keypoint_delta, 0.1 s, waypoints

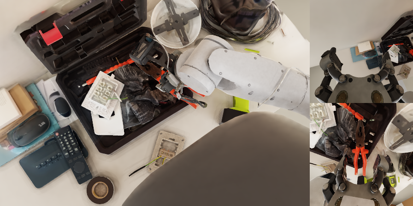R 36 915 252, -28 94 19, 56 1 83, 84. L -423 669 42, -25 58 78, 95 -1 32, 121. Camera 1012, 0 98 19, 100 0 0

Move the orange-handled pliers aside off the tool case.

R489508501509503501502500495
